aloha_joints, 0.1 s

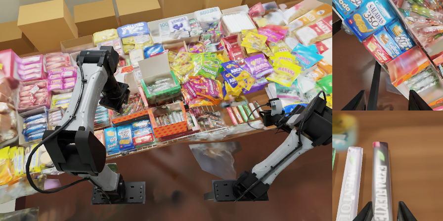R joints -45 135 61 14 -39 -48, 380 -472 18, 72 17 -67, 23 -97 0, 24. L joints -3 98 95 -90 5 -72, 291 210 295, -5 -8 -100, 93 -37 -2, 40. Camera -44 38 922, 45 1 -89, -2 -100 -2
[-0.053, 1.705, 1.657, -1.570, 0.085, -1.249, 0.41, -0.787, 2.348, 1.060, 0.239, -0.685, -0.832, 0.25]

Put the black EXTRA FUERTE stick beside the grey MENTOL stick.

[-0.053, 1.705, 1.657, -1.570, 0.085, -1.249, 0.41, -0.770, 2.140, 1.035, 0.132, -0.678, -0.837, 0.25]
